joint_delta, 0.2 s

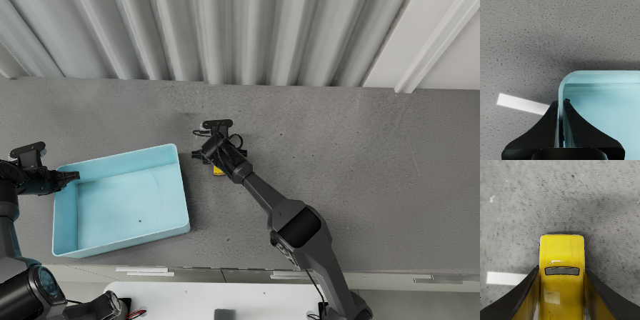R joints 41 129 -117 -15 64 45, 425 26 22, 38 3 -92, 5 -100 -1, 41. L joints 32 85 -66 -16 57 25, 303 439 80, 36 2 -93, 26 -96 8, 4. Camera 9 -37 805, 46 0 -89, 2 -100 1

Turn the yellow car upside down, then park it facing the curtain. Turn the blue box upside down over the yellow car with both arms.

R503492519475490510459 L502495501474495511496
